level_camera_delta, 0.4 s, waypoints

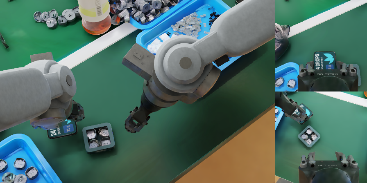R -4 875 471, -26 95 17, 54 0 84, 60. L -176 905 480, -7 95 30, 98 1 21, 66. Camera 954, 0 85 53, 100 0 0

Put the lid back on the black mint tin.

R552479519500500500501 L542496466499500499496
